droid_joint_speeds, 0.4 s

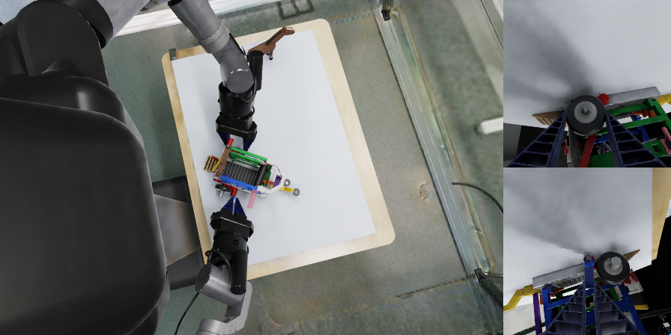R joints -9 -37 63 -95 -46 17 77, 175 22 48, 18 67 -72, -81 51 28, 12. L joints -45 58 -90 -81 121 31 34, 220 174 38, -12 -49 -87, 84 -52 18, 52. Camera 211 -50 995, 4 16 -99, 97 -24 0

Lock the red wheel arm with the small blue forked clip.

[0.00, 0.01, 0.01, 0.03, 0.00, -0.02, -0.01, 1.00, 0.00, 0.00, 0.00, 0.00, 0.00, 0.00, 0.00, 0.89]
